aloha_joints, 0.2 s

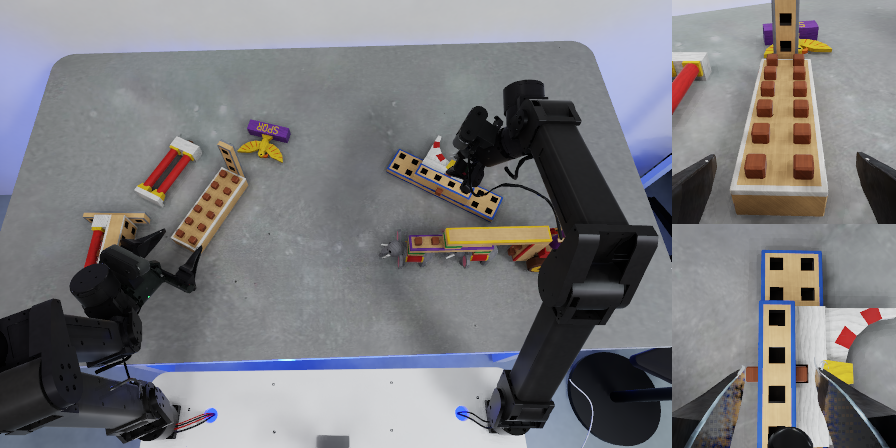R joints -1 116 102 -59 -26 -58, 458 -250 116, 25 43 -87, 86 -51 0, 41. L joints 24 91 11 56 45 18, 321 302 56, 85 -42 -31, -44 -90 0, 84. Camera 5 -8 847, 41 0 -91, -1 -100 0
[0.414, 1.584, 0.189, 0.972, 0.786, 0.318, 0.96, -0.025, 2.025, 1.788, -1.033, -0.450, -1.014, 0.46]

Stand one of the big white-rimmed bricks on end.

[0.410, 1.724, 0.205, 1.142, 0.812, 0.297, 0.97, -0.025, 2.025, 1.788, -1.033, -0.450, -1.014, 0.46]
